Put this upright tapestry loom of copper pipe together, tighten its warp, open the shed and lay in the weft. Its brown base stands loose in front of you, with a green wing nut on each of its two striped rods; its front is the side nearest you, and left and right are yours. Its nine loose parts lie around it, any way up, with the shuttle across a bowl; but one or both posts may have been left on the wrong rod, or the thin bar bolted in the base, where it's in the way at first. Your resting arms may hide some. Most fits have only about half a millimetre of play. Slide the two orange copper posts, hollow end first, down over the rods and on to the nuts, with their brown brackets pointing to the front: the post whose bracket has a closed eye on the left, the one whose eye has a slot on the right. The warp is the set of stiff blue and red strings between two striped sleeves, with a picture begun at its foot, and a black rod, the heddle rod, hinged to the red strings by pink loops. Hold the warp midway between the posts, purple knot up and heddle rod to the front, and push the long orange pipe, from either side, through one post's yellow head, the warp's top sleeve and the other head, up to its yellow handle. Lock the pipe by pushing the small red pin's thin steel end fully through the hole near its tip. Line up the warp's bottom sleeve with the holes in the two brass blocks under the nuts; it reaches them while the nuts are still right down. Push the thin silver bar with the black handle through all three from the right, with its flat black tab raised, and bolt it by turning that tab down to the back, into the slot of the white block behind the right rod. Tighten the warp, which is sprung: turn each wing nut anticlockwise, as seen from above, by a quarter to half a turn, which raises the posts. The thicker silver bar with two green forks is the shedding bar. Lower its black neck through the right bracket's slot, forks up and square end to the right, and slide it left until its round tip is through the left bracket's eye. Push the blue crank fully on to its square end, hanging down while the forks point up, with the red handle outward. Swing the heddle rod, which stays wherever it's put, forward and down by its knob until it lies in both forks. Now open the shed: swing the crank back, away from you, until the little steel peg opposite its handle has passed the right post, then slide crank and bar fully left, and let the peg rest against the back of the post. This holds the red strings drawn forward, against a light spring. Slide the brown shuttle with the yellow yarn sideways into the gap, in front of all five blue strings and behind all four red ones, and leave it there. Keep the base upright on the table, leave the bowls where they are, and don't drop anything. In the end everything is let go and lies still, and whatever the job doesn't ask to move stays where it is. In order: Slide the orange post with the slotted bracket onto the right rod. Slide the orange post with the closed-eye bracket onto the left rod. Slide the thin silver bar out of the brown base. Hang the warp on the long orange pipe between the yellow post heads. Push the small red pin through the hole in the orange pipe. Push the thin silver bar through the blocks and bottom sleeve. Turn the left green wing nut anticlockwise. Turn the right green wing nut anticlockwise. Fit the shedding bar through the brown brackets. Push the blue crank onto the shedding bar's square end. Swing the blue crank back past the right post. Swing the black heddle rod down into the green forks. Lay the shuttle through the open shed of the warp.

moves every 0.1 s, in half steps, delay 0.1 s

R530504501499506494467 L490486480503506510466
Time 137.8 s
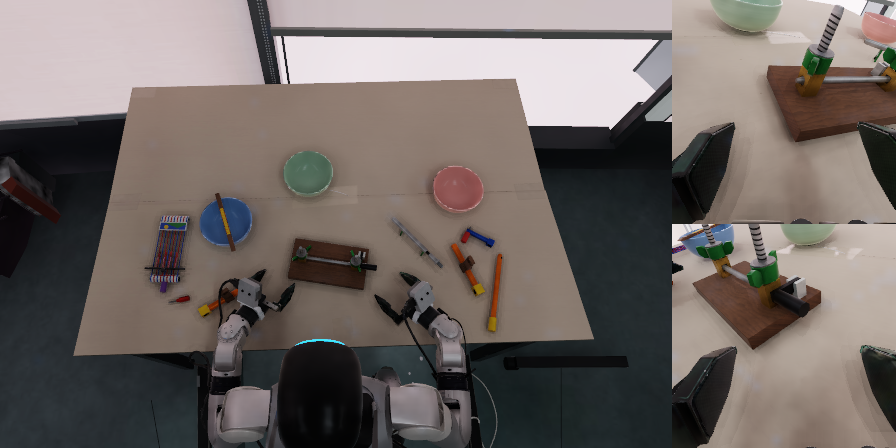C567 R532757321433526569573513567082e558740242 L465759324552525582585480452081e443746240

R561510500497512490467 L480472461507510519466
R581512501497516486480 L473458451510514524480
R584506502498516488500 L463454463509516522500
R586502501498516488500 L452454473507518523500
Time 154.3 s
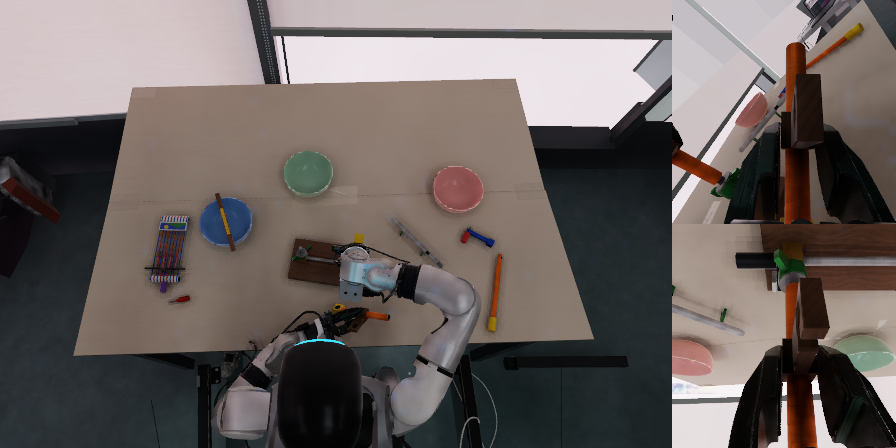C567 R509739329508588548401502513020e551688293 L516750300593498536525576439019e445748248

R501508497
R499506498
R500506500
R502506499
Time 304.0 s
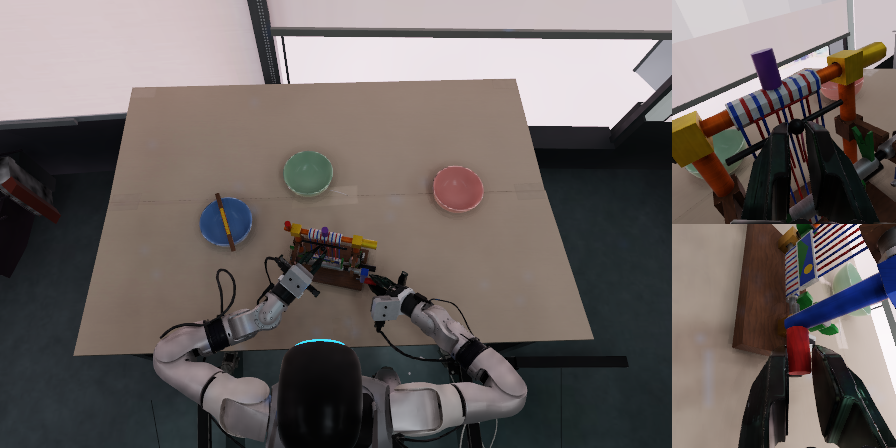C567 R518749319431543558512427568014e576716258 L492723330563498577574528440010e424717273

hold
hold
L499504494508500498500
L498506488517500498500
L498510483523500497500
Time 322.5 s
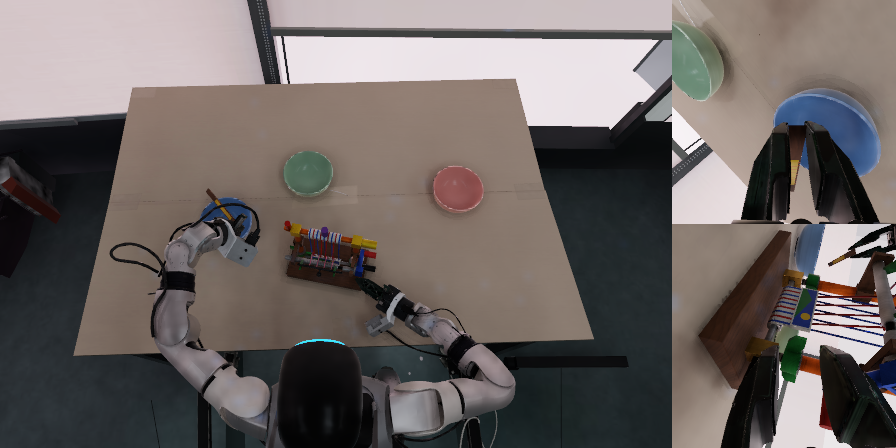C567 R511752315420523556471404498024e573721261 L446739348526586543440550437010e428702282

L530456532511478452490
L528454533511478452490
L528456533511478452490
L525454532510480450490
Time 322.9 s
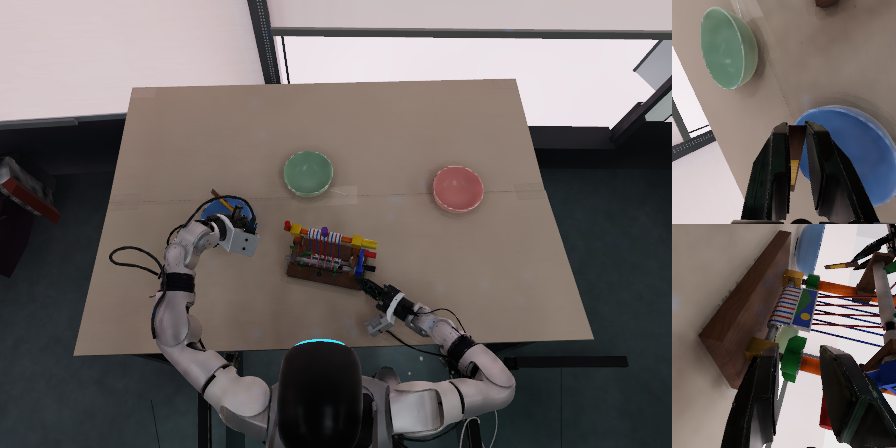C567 R511752315420523556471404498024e573721261 L449736352540577550463564432010e428704282

L525452532510480450490
L523452531510480450490
L522454529510480450490
L522454529510480450490
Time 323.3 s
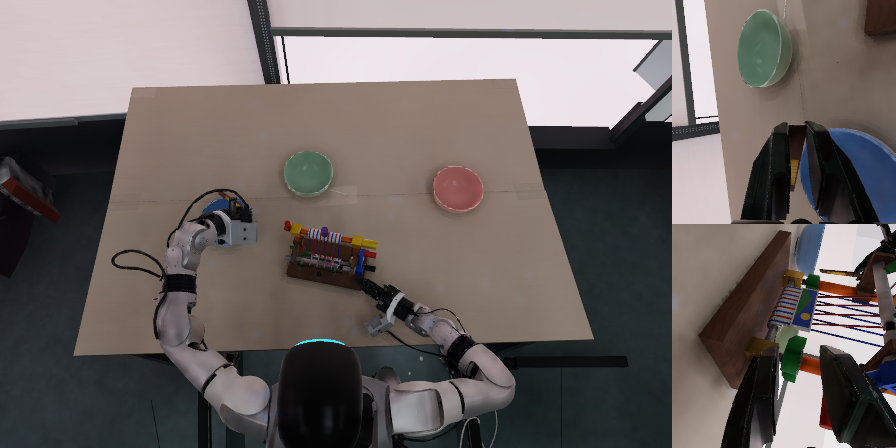C567 R511752315420523556471404498024e573721261 L451732356551564558490571431010e429707282

L519452528510480450490
L519450528508482451490
L518452527507484449490
L513456525507482449490
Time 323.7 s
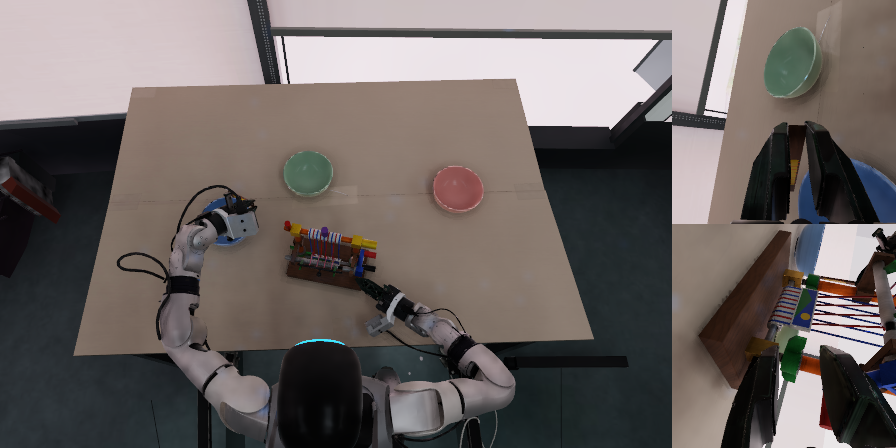C567 R511752315420523556471404498024e573721261 L454729360558548565517572432010e429709282

L507460523506482450490
L507462519503484449490
L509462518503486449490
L498468514500484448490
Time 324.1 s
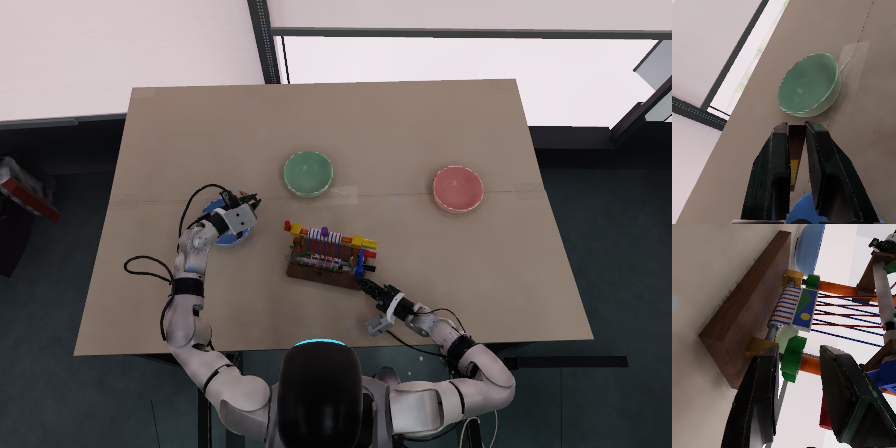C567 R511752315420523556471404498024e573721261 L455727362562533571542563435010e430713282

L497470511500486448490
L492474506498486449490e505528493
L491474505498488449490
L487474500498490449490
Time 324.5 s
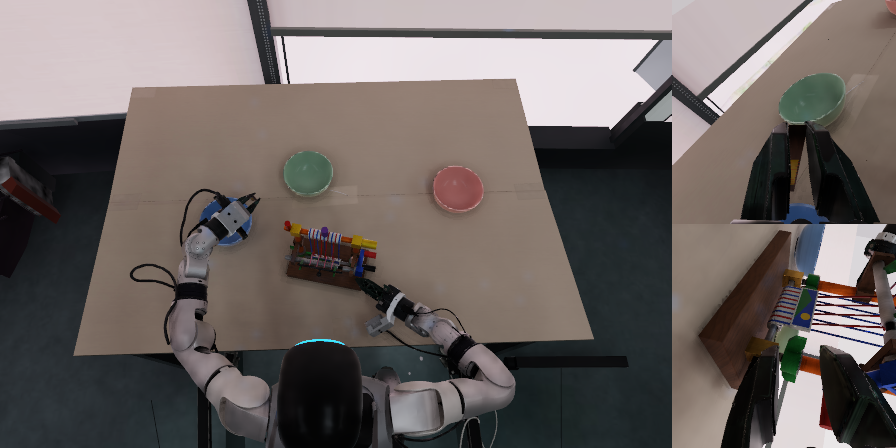C567 R511752315420523556471404498024e573721261 L453728363562519576563546437010e430718281

L487472497501492450490
L485480492498494449490
L481482490498494449490
L479482486498496449490
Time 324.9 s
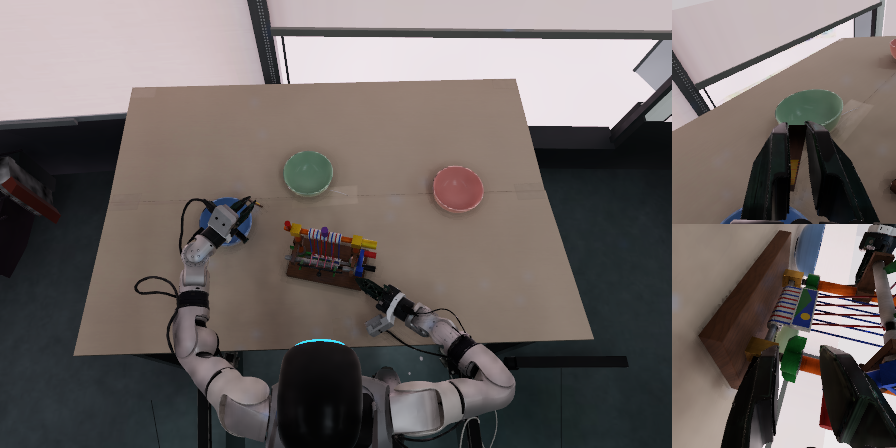C567 R511752315420523556471404498024e573721261 L451729362561506579576524439010e431722278

L477484482497496450490
L477484478496498448490
L479484473496500448490
L477484469497500450490
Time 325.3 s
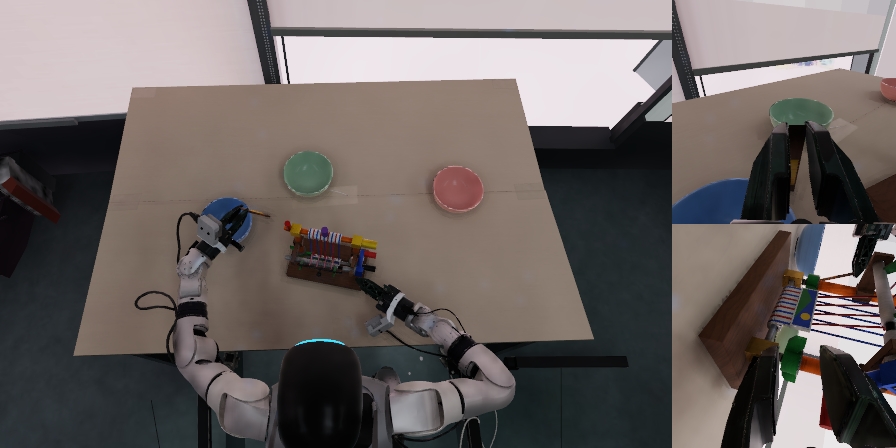C567 R511752315420523556471404498024e573721261 L446732357558495581581498442010e430727274

L475486465497502450490
L476488463495502451490
L475488461492502450490
L480492461490504451490
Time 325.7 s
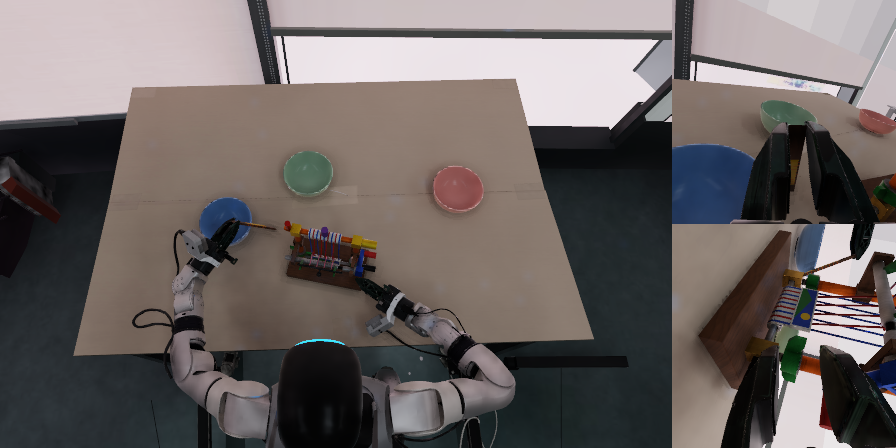C567 R511752315420523556471404498024e573721261 L441736350555485582577471444010e428730268

L480494461491504453490
L477500465490504454490
L475504465488504455490
L473506474484502456490
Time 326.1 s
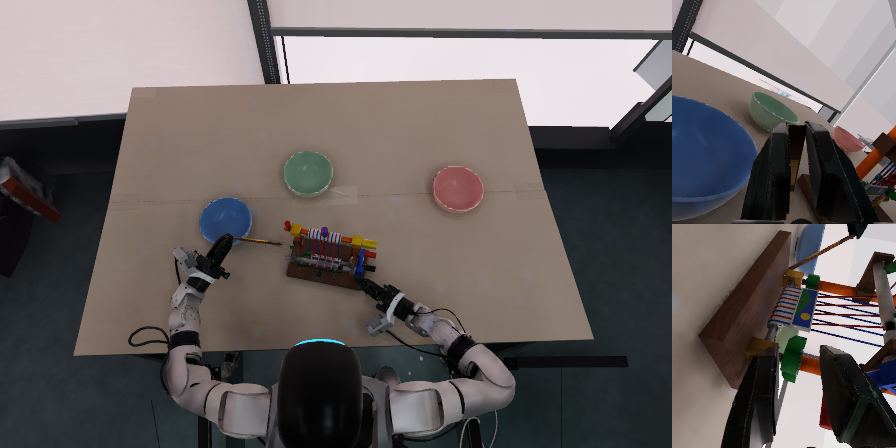C567 R511752315420523556471404498024e573721261 L437740343551479584566446447010e427732261

L470512477479500459490
L474508484477502460490
L480506488477504460490
L491502491475506461490
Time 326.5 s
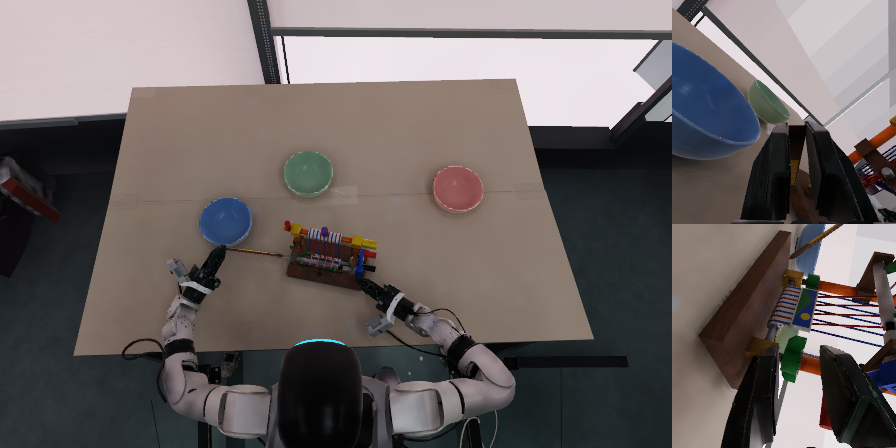C567 R511752315420523556471404498024e573721261 L433744338547481586550425457010e426732259

L499500494475506461490
L511494495475508461490e506510495
L522492495475510461490e511516495
L533484494477514465490
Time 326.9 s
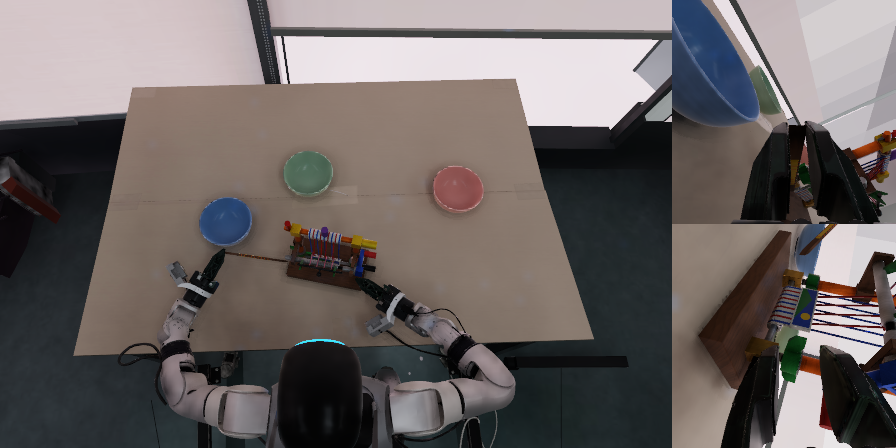C567 R511752315420523556471404498024e573721261 L434747337545485588530409470010e426732258

L540480495480516465490
L542474503484516465490
L537472510490514472490
L531474513494512476490e521514523
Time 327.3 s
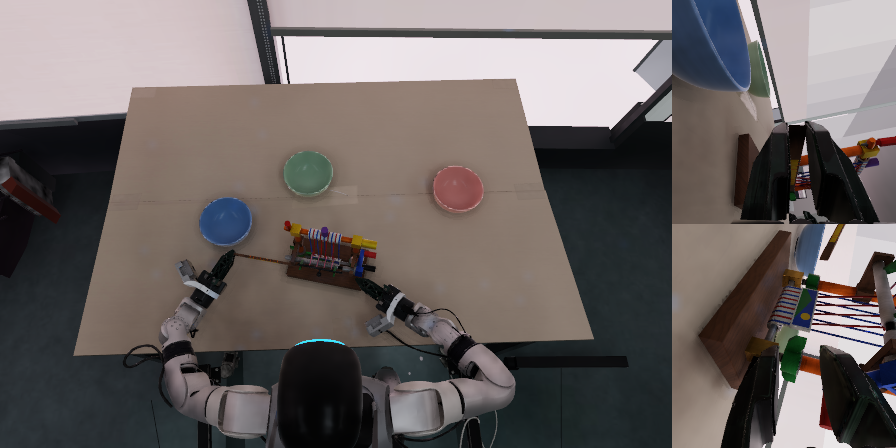C567 R511752315420523556471404498024e573721261 L440747336550489586511402482010e428734258

L525480510494508480490e523518522
L517484507496506488490
L505482509
L507484514
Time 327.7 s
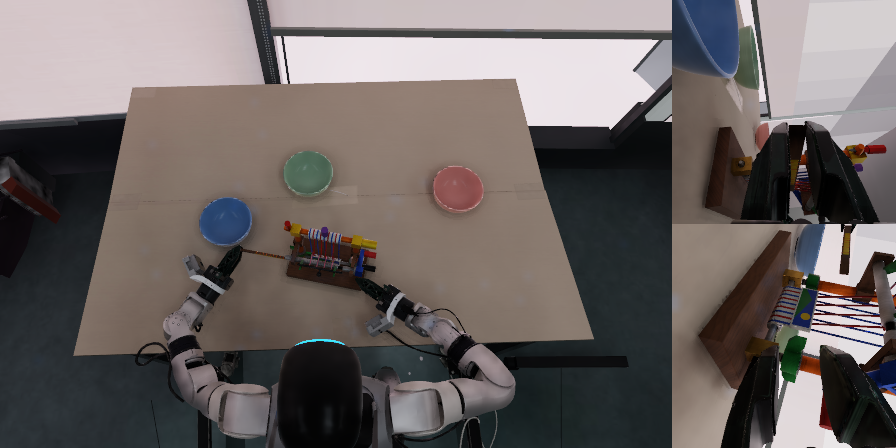C567 R511752315420523556471404498024e573721261 L444745338552488585500401486010e431736261

L506486517
L508488516e516502526
L508490512e515504519
L505488504
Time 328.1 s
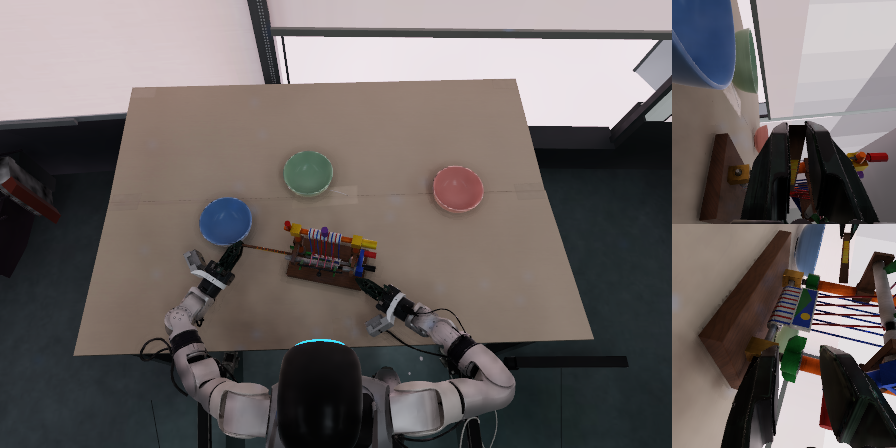C567 R511752315420523556471404498024e573721261 L445745341552488585499401486010e432736264

L500488500
L503486501
L505486502504504500490
L505486502504504500490
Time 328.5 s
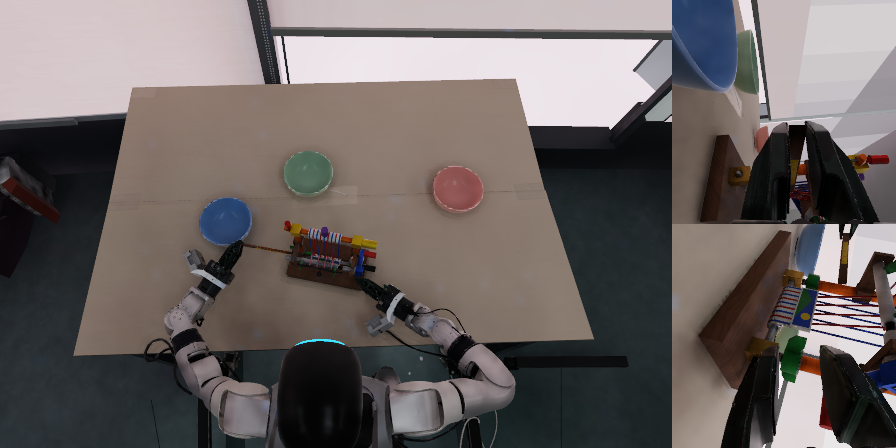C567 R511752315420523556471404498024e573721261 L444745341552488585499401487010e433737265

L504488500
L502494499
L503494501
L500496500
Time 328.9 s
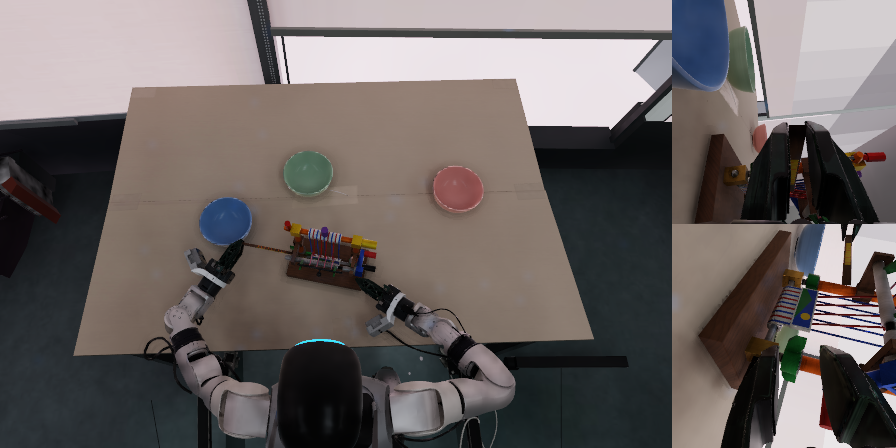C567 R511752315420523556471404498024e573721261 L445744341553487584499401485010e432736265

L500496500
hold
hold
hold
hold
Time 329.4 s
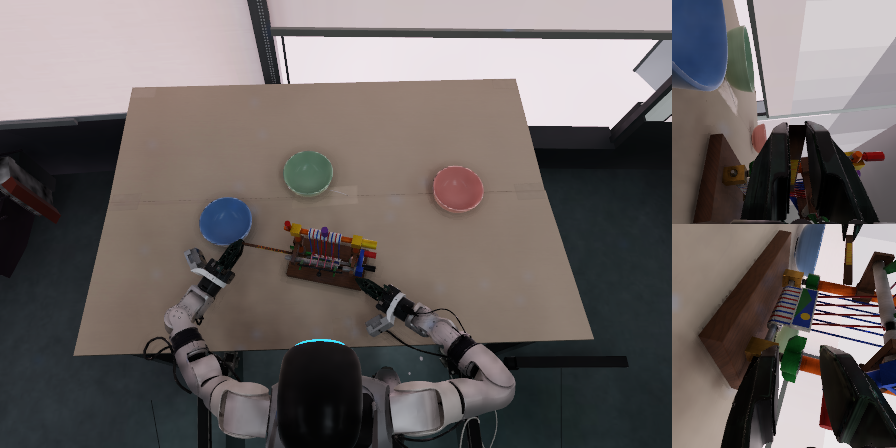C567 R511752315420523556471404498024e573721261 L445743341553487584499401485010e432736265

hold
L500496504
L502492508
L502490508502500499490
L500492509
L500494509
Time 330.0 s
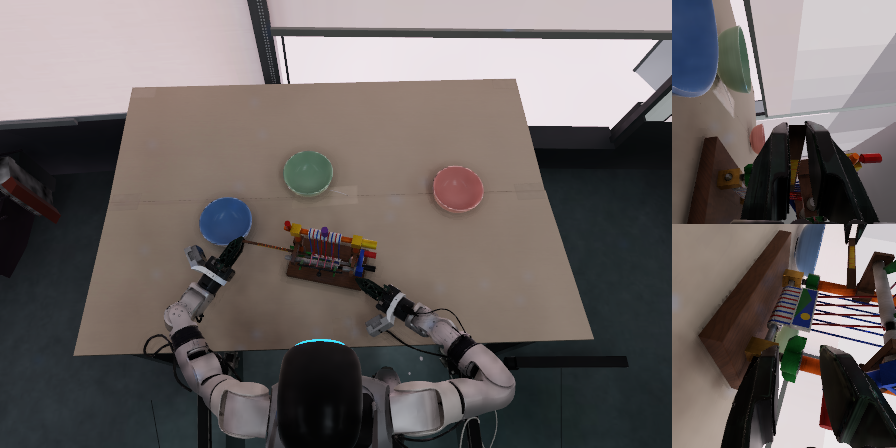C567 R511752315420523556471404498024e573721261 L446741342553486583499401484010e433736266

L502494508e513506511
L506498503e516512505
L506502499
L510502497
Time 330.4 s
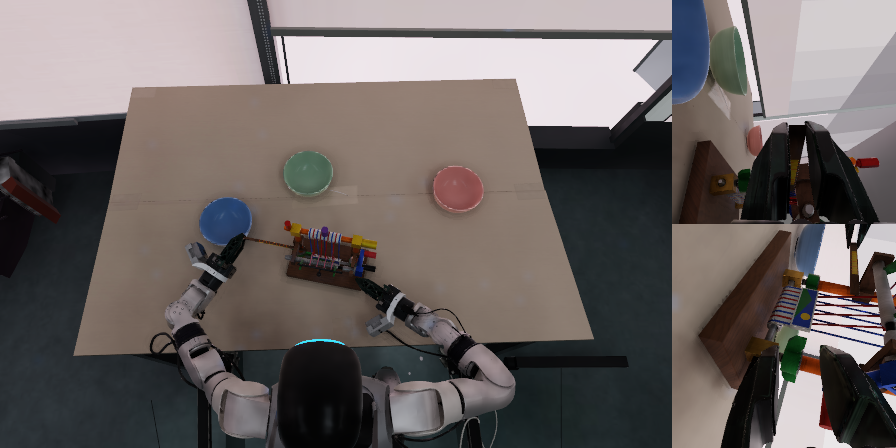C567 R511752315420523556471404498024e573721261 L446740343553486584498401484010e434737268

L514504497
L514504497
L514500497
L514500497
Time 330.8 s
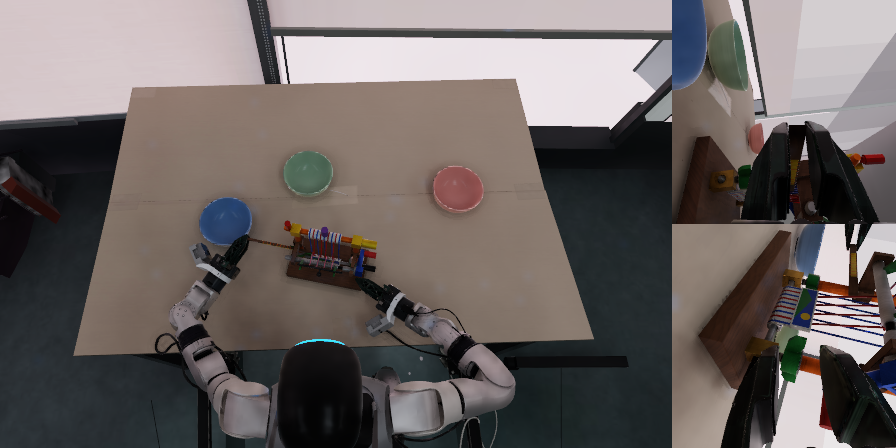C567 R511752315420523556471404498024e573721261 L449741343554486583499401484010e436739267

L514500497e526518498
L512500498e525518501
L512504496
L514502497
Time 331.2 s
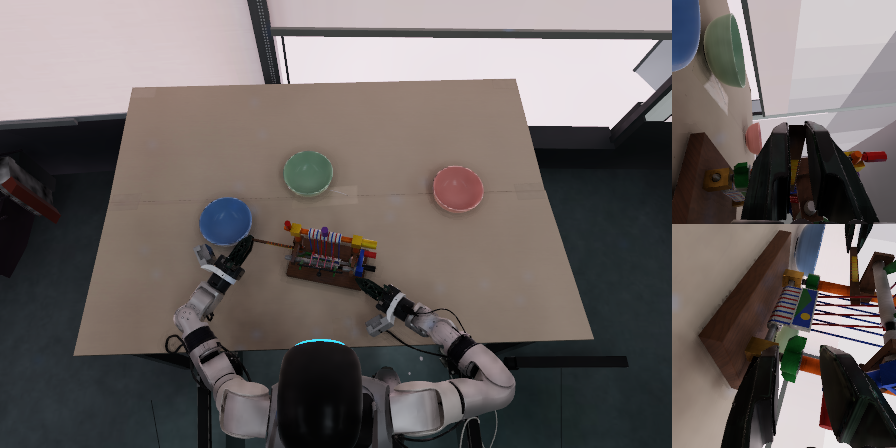C567 R511752315420523556471404498024e573721261 L451740342553485584498401484010e439741266

L516502496
L516504496
L518502495
L516502496
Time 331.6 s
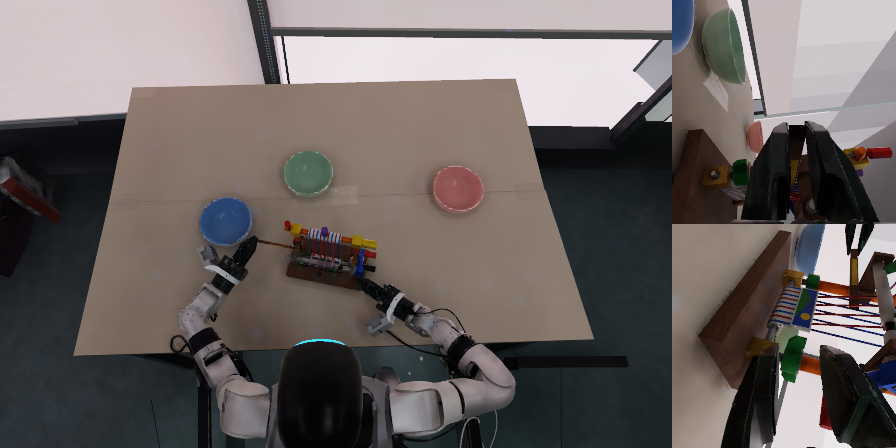C567 R511752315420523556471404498024e573721261 L454740342553486583499401484010e441743266

L516502496
L517502498e527512500
L517502498e528512501
L514504497
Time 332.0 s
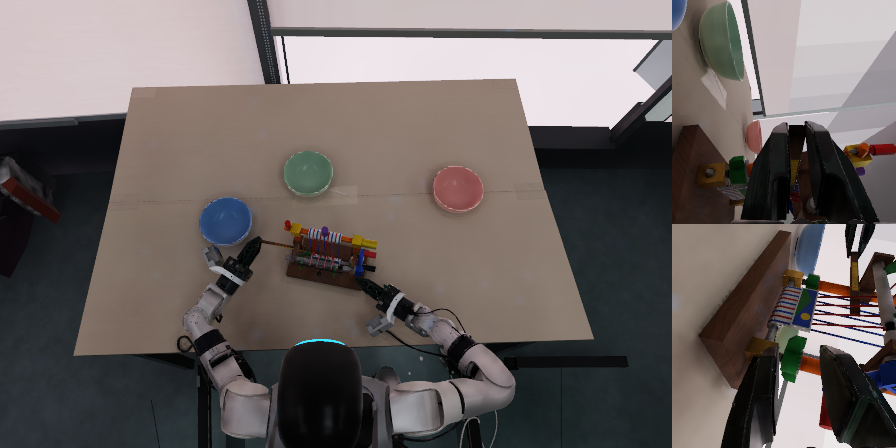C567 R511752315420523556471404498024e573721261 L456740341553486584498401484010e444744265

L518502495
L521504496
L521504496
L521504496
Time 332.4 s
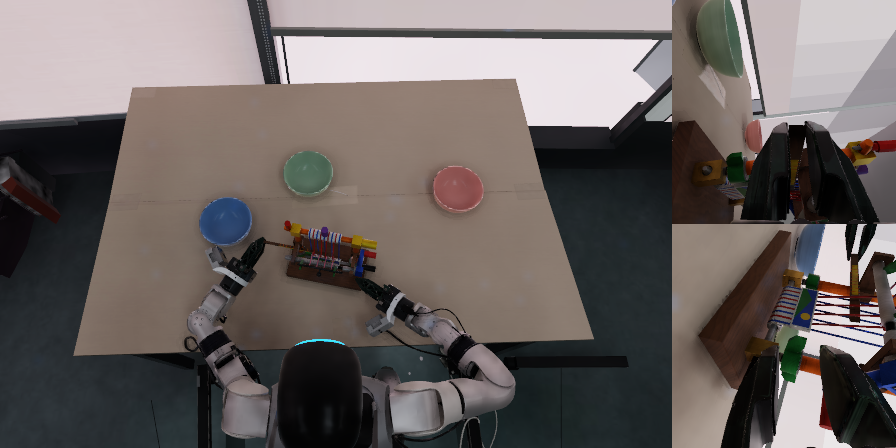C567 R511752315420523556471404498024e573721261 L458740341553486584499401484010e447745265

L521504496
L521504496
L521504496
L521504496e525508501
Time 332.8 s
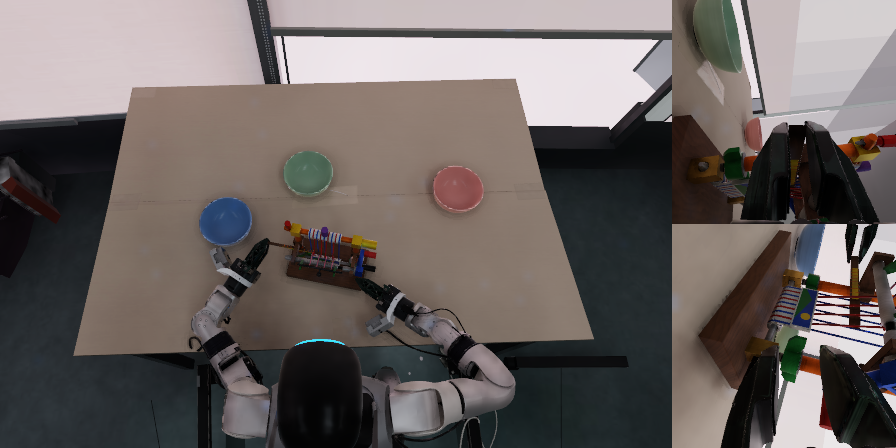C567 R511752315420523556471404498024e573721261 L461740340553485584499401483010e449746264

L523504497e527506500
L523506497
L521504498
L523506497
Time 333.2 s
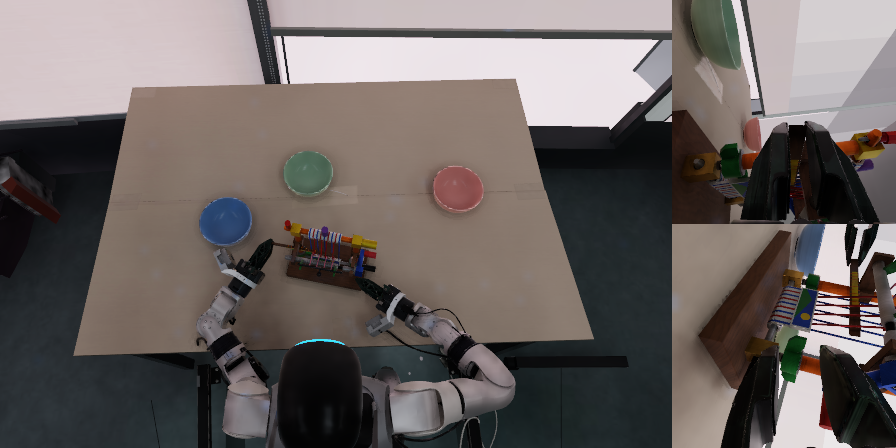C567 R511752315420523556471404498024e573721261 L463740340552485584499401484010e452747264

L525506496
L525508496
L525508496
L528510497
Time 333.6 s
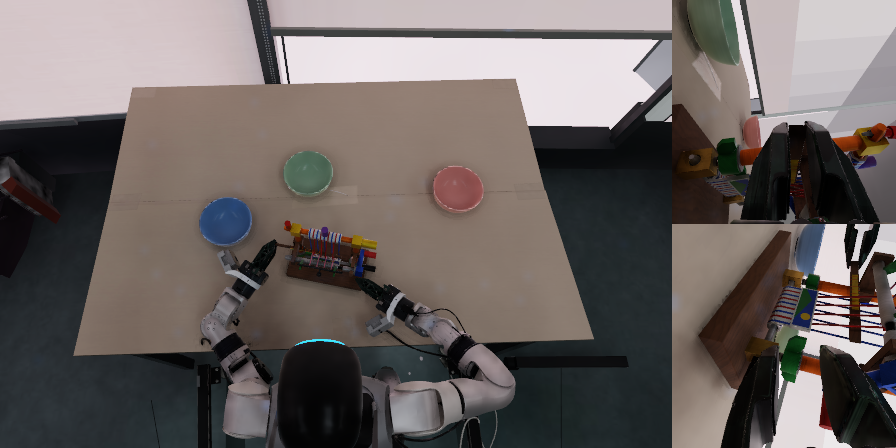C567 R511752315420523556471404498024e573721261 L465740339552485584499401483010e454748264

L525510496
L525510496
L527510495
L526510498
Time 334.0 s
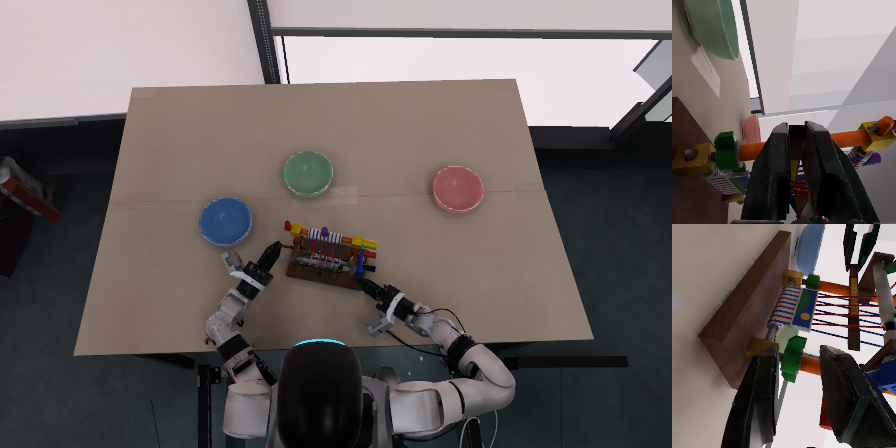C567 R511752315420523556471404498024e573721261 L468741339552485584499401483010e456748263

L526510498
L528510497
L525510496
L520512499
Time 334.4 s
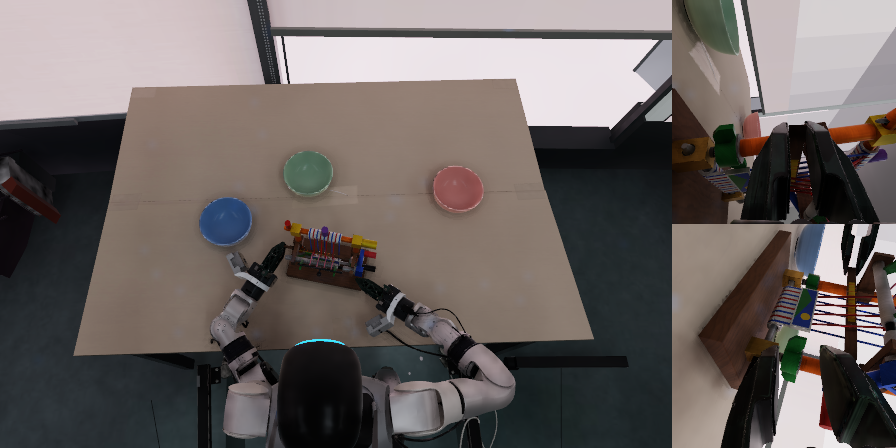C567 R511752315420523556471404498024e573721261 L470741338552485584499401483010e458749262

L518514500
L515514499
L513514500
L513512500
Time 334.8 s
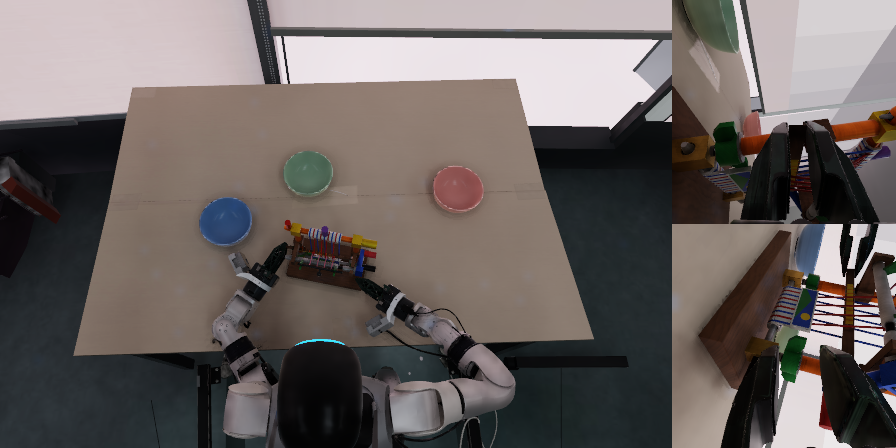C567 R511752315420523556471404498024e573721261 L471742338552484584499402482010e458749262

L513510500
L512510498
L512510498
L511508499
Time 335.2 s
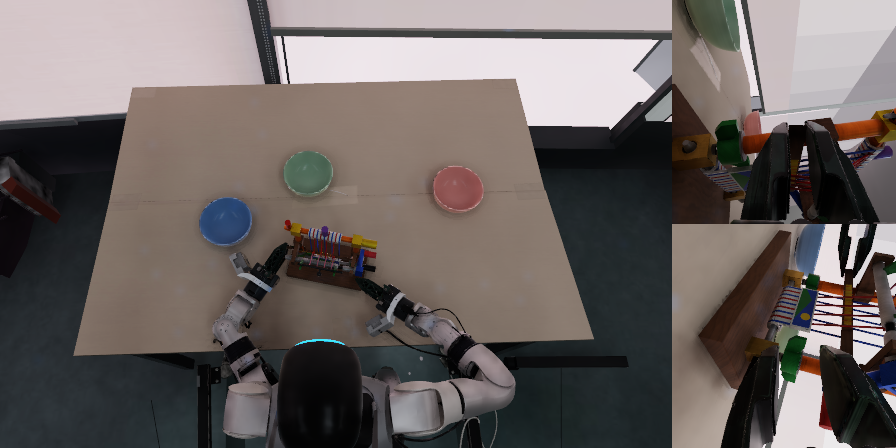C567 R511752315420523556471404498024e573721261 L471742338552485584499401483010e459749262

L506504499
L504502500
hold
hold
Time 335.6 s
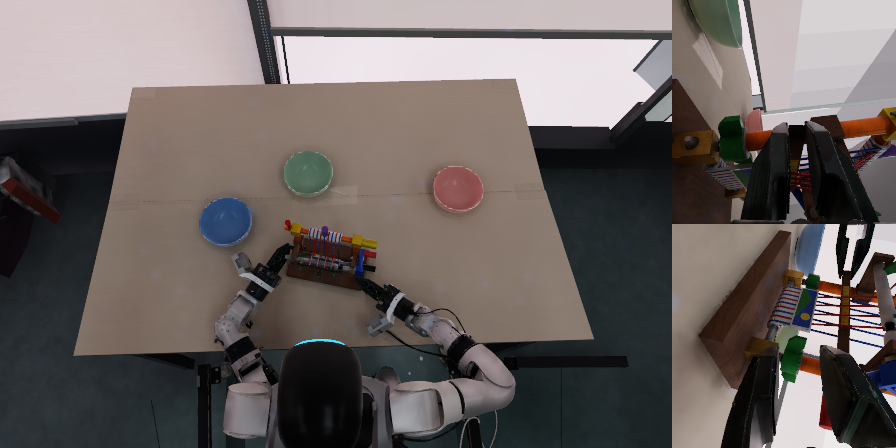C567 R511752315420523556471404498024e573721261 L472743338553485584499401484010e459749261

hold
hold
L500500500500500500514
L500500500500498500510
L500500500500500500507
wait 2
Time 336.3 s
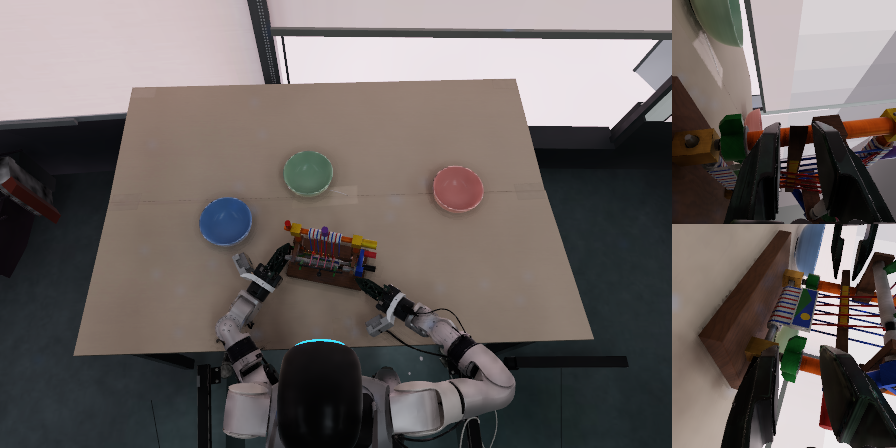C567 R511752315420523556471404498024e573721261 L473743338553486584498401484020e459749261

hold
L482500487
L467502474
L472500476
